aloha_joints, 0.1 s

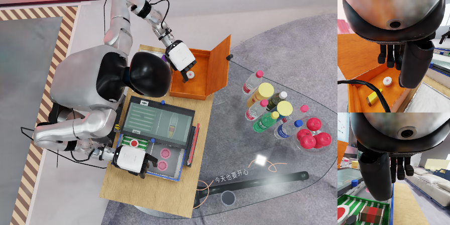R joints 31 -22 -4 -37 -79 18 -36, 135 -222 278, 35 -8 -93, 94 8 34, 49, tips 7 81 205, -10 181 199, -14 78 131, -32 79 122, -52 87 115. L joints 5 77 13 -11 40 -24 24, 205 196 271, -21 -28 -94, -67 74 -7, 54, tips -54 -81 191, -71 -187 184, -50 -79 119, -66 -79 108, -83 -83 96. Camera 234 -315 1457, -4 27 -96, 99 16 0
[0.087, 1.340, 0.234, -0.184, 0.695, -0.412, 0.422, 0.52, -0.054, -0.081, 0.191, -0.071, -0.187, 0.184, -0.050, -0.079, 0.119, -0.066, -0.079, 0.108, -0.083, -0.083, 0.096, 0.536, -0.379, -0.063, -0.652, -1.383, 0.312, -0.635, 0.46, 0.007, 0.081, 0.205, -0.010, 0.181, 0.199, -0.014, 0.078, 0.131, -0.032, 0.079, 0.122, -0.052, 0.087, 0.115]

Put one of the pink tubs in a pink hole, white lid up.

[0.069, 1.349, 0.251, -0.160, 0.682, -0.397, 0.416, 0.60, -0.054, -0.081, 0.191, -0.071, -0.187, 0.184, -0.050, -0.079, 0.119, -0.066, -0.079, 0.108, -0.083, -0.083, 0.096, 0.536, -0.378, -0.063, -0.652, -1.383, 0.313, -0.637, 0.54, 0.007, 0.081, 0.205, -0.010, 0.181, 0.199, -0.014, 0.078, 0.131, -0.032, 0.079, 0.122, -0.051, 0.087, 0.115]
